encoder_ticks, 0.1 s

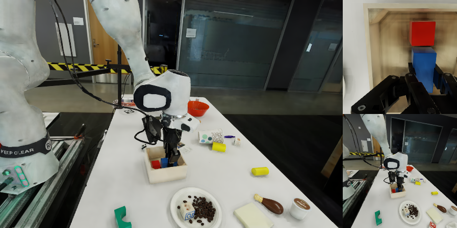R joints -5 13 5 -145 -3 159 -6, 460 2 33, 0 1 -100, -15 99 1, 29. Camera 351 -505 463, 18 90 -40, 98 -16 9
1987,2199,2104,400,2019,3855,1981,29

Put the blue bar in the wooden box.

1994,2210,2094,410,1996,3854,2003,0
